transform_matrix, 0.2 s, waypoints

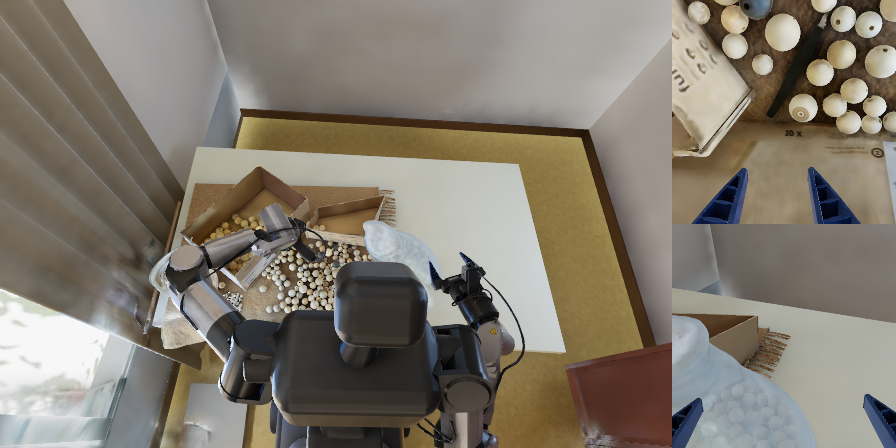R 334 -305 236, 92 29 -28, 31 -95 2, 101. L 452 199 130, 32 -6 -94, -70 66 -28, 37. Camera -102 42 1315, 46 0 -89, 2 -100 1
right matrix: 0.263 0.306 0.915 0.334 0.103 -0.952 0.289 -0.305 0.959 0.018 -0.282 0.236; gripper: 0.101
left matrix: -0.637 -0.700 0.323 0.452 -0.753 0.655 -0.064 0.199 -0.166 -0.284 -0.944 0.130; gripper: 0.037

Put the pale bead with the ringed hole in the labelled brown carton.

left matrix: -0.788 -0.481 0.384 0.458 -0.441 0.877 0.192 0.199 -0.429 -0.018 -0.903 0.062; gripper: 0.036
